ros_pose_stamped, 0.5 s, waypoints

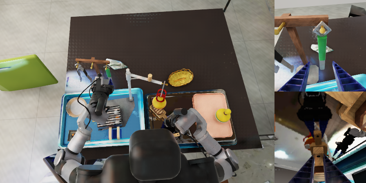R 340 -172 75, 25 18 -95, -60 80 0, 20. L 561 186 245, 91 -15 -40, -16 -99 0, 51. Camera 6 25 1356, 38 -2 -92, -7 -100 -1
right_pose: {position: {x: 0.3405, y: -0.1721, z: 0.0745}, orientation: {x: -0.310, y: 0.938, z: 0.047, w: 0.146}}
right_gripper: {position: 0.0200}
left_pose: {position: {x: 0.5607, y: 0.1857, z: 0.2448}, orientation: {x: 0.833, y: -0.066, z: 0.548, w: 0.045}}
left_gripper: {position: 0.0514}

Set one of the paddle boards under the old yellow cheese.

right_pose: {position: {x: 0.3527, y: -0.1409, z: 0.0685}, orientation: {x: -0.262, y: 0.952, z: 0.039, w: 0.152}}
right_gripper: {position: 0.0000}
left_pose: {position: {x: 0.5604, y: 0.1850, z: 0.2468}, orientation: {x: 0.832, y: -0.065, z: 0.549, w: 0.047}}
left_gripper: {position: 0.0505}
